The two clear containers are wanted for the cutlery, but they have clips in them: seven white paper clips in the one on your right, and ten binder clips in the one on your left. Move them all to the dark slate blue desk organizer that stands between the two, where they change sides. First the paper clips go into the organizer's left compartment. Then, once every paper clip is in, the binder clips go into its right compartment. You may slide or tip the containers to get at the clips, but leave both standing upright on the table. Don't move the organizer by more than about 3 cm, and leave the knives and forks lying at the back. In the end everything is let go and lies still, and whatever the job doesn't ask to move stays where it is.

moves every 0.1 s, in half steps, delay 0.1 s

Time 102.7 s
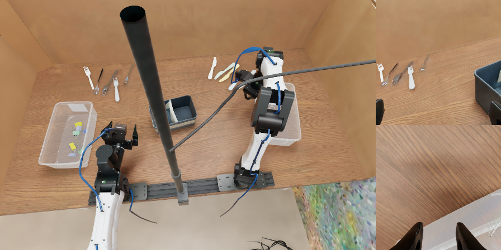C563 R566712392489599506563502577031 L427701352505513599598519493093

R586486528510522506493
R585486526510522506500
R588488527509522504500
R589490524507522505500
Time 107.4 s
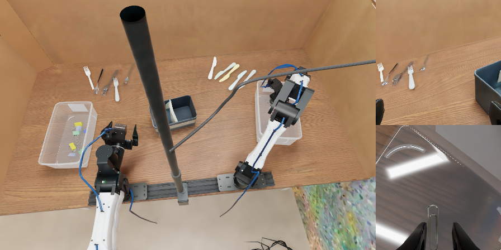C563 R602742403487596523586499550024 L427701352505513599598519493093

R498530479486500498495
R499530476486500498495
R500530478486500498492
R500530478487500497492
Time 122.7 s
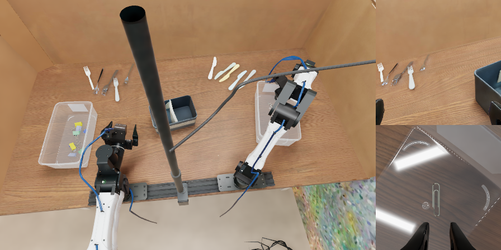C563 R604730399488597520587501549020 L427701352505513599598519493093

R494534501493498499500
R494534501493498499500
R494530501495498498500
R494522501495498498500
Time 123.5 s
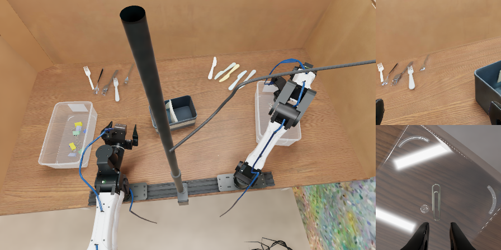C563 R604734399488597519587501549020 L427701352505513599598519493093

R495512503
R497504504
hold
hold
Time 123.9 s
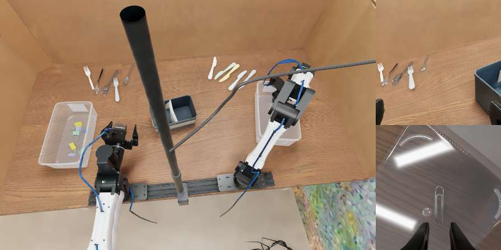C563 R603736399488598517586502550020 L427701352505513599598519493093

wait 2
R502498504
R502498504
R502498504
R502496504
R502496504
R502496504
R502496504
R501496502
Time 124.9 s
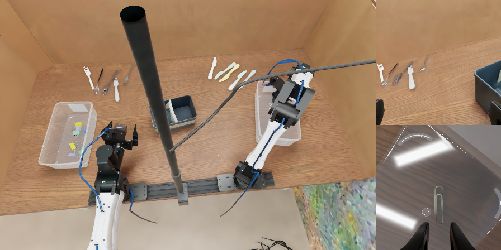C563 R603736399488598517587502550020 L427701352505513599598519493093

hold
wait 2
R500516500
R500530500502498499500
R495540496
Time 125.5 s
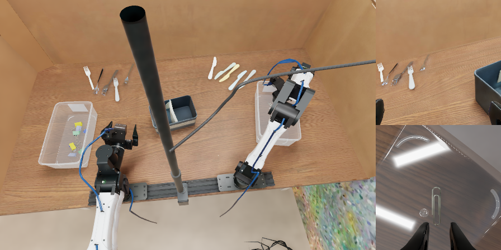C563 R604736400490598519587500550020 L427701352505513599598519493093

R489548483493496504500
R486550478491496505500
R486544482493496504500
R487538480493496504500
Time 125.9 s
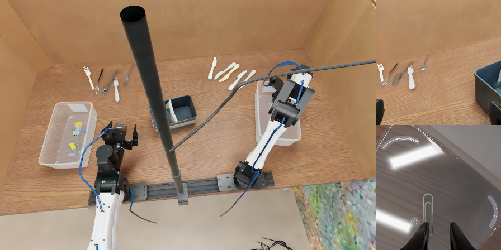C563 R605740401490598520587498550020 L427701352505513599598519493093

R488536481493496504500
R488538481493496504500
R487542480493496504500
R485542476491498505500
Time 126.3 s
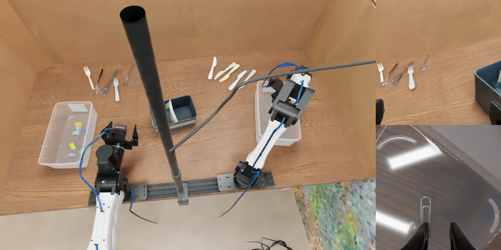C563 R605741402491597521586497550020 L427701352505513599598519493093

R484540472489498505500
R483538471489498505500
R483540471489498505500
R484538470488498506500
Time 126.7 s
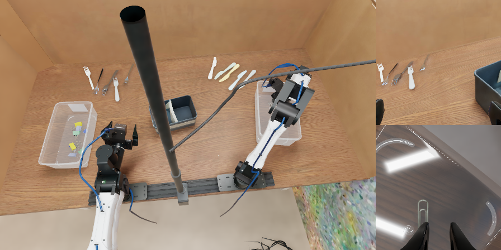C563 R605742403491597523586496551020 L427701352505513599598519493093

R484538468487498505500
R487534471488498504500
R487534471487498505500
R486534469487498505500
R489534470486498503500
R489522470486498503500
R489510470486498503500
R490510471487498502500
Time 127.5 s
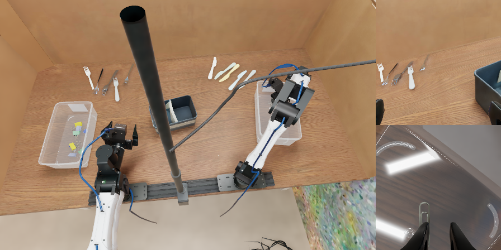C563 R604742403489597523586497551020 L427701352505513599598519493093

R492510475489498501500
R494512476489498501495
R494512476491498500495
R495512478490498498492
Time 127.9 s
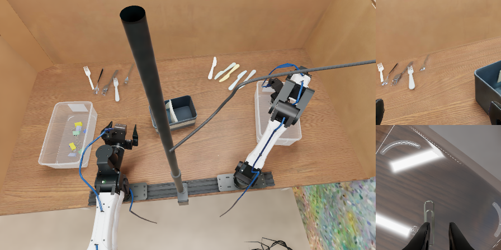C563 R604742402488597522586499551017 L427701352505513599598519493093

R495512478490498498493
R495512478490498498494
R495512478490498498495
R495512478490498498495
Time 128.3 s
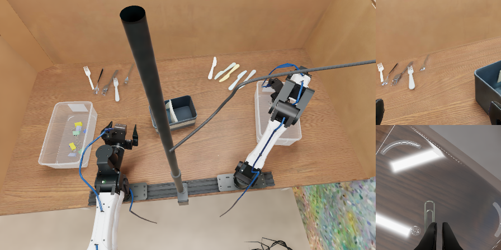C563 R604742402488597522586499551005 L427701352505513599598519493093

R495512478490498498500
R495512478490498498500
R495512478490498498500
R495512478490498498500
R495500478490498498500
R495488478490498498500
R496444479490498498500
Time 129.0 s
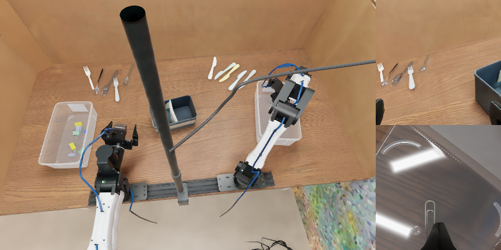C563 R603742402487597522586500551000 L427701352505513599598519493093

R501402484494498496500
R511362503503498492500
R518334522514498488500
R517364525519498488500
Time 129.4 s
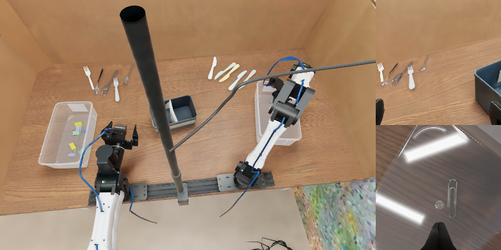C563 R601732396483598510586510550000 L427701352505513599598519493093

R515406520519498488500
R507444510512498492500
R505460504508498494500
R505460506510498493500
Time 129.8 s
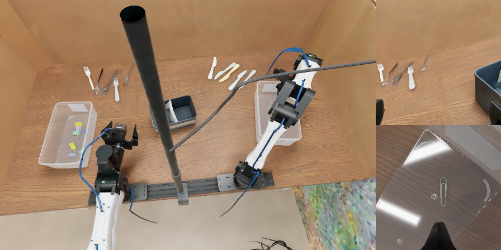C563 R603723399486598513586505550000 L427701352505513599598519493093

R506462508511498495500
R505462506509498495500
R505462506509498495500
R505464506511498495500
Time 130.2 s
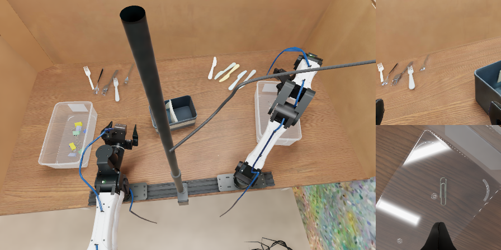C563 R603722399486598514586505551000 L427701352505513599598519493093

R503470505509498495500
R501482502
hold
R500504500
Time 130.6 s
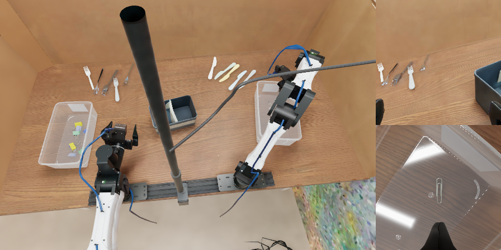C563 R603717399489598517586501552000 L427701352505513599598519493093

R500504500
R500504500
R500504500
R500504500
R498504501
R498504501
R500504500
hold
R500504500
hold
R500504500
R500504500
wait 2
R500514504504516503506
R501526511510532506506
R494536505511544512507
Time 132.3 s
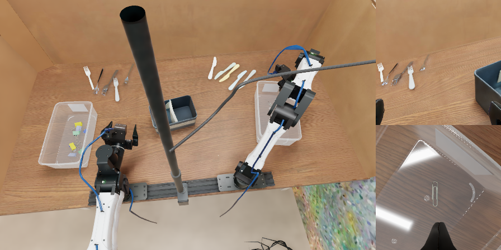C563 R604719402490597521587498550000 L427701352505513599598519493093

R488528499512550514506
R492516502515554512506
R494514501517556511500
R493518499517558511500
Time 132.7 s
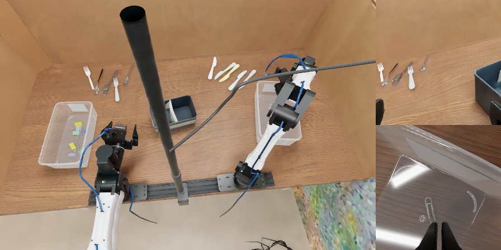C563 R604726405493594532595497530006 L427701352505513599598519493093

R492524497515558512500
R491524496515558512505
R493526495516558510505
R493526495514558506505
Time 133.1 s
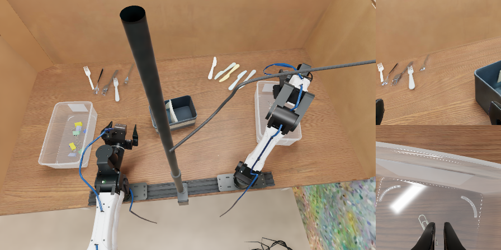C563 R605731407501589546600498503011 L427701352505513599598519493093

R492528493513558504500
R495536489509552504500
R497540486504544503500
R501538484503534501500
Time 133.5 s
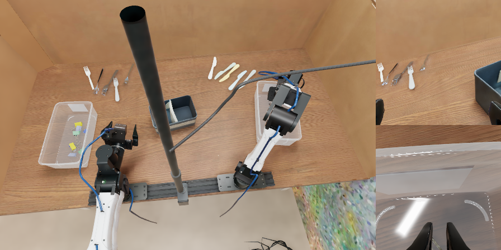C563 R604736409511584553598500479014 L427701352505513599598519493093

R502538486500528500500
R498540483498522501500
R496540484496520502500
R494546480494516501500
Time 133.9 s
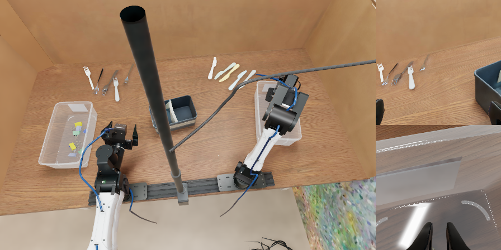C563 R605738409518581556595501468014 L427701352505513599598519493093

R494550480492512502500
R494550480490510503500
R494550480490508503500
R494542480492506502500
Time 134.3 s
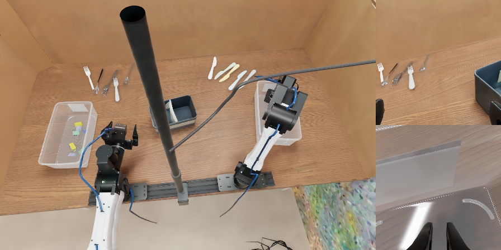C563 R605741409520580556594501465014 L427701352505513599598519493093

R493536481491506500500
R493530481491506500500
R494528483491506500500
R495528482492504502500
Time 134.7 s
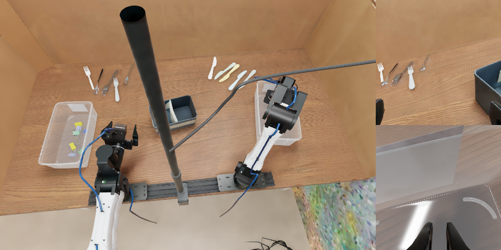C563 R605742409520580556593501464014 L427701352505513599598519493093

R495528482492504502500
R494524485492504502500
R497514490
R497508495
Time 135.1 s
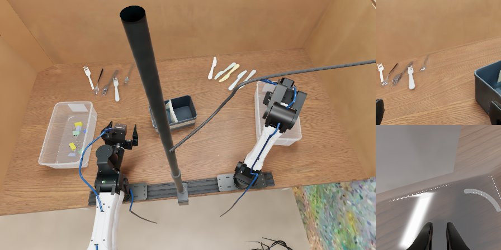C563 R604745407521582554593501463014 L427701352505513599598519493093

R497508495
R497508495
R497508495
R497508490
R495508487
R492506480
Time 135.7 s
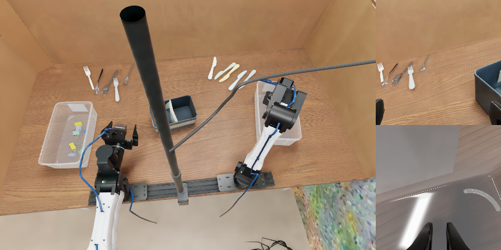C563 R604745407522582553593500462014 L427701352505513599598519493093

R489506474
R485506463493500504500
R483508457488500506500
R482506453481500507500
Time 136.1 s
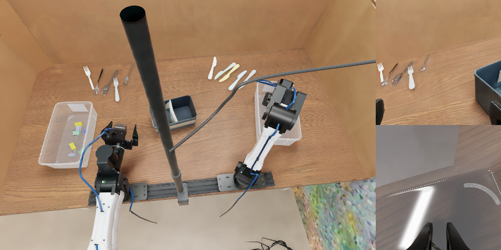C563 R603745406522582554593500462014 L427701352505513599598519493093

R482506448478500509500
R482506448478500509500
R483506450478500509500
R486506451477500507500
